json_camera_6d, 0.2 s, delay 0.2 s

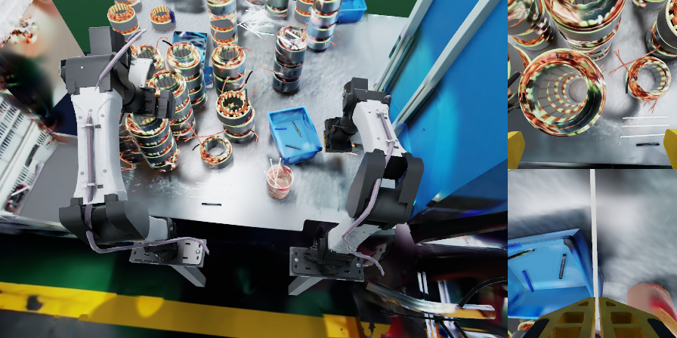R 226 -70 878, -16 33 93, 2 94 -33, 1. L -264 -152 715, 1 1 100, 100 7 -1, 94. Camera 878, 2 -48 -88
{"right": {"position": [0.226, -0.070, 0.878], "rotation": [0.987, 0.034, 0.156, 0.020, 0.944, -0.328], "gripper": 0.001}, "left": {"position": [-0.264, -0.152, 0.715], "rotation": [0.073, -0.997, 0.010, 0.997, 0.073, -0.008], "gripper": 0.094}}

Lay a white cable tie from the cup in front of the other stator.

{"right": {"position": [0.263, -0.061, 0.926], "rotation": [0.997, 0.042, 0.067, -0.017, 0.940, -0.340], "gripper": 0.000}, "left": {"position": [-0.264, -0.152, 0.715], "rotation": [0.073, -0.997, 0.009, 0.997, 0.073, -0.008], "gripper": 0.094}}
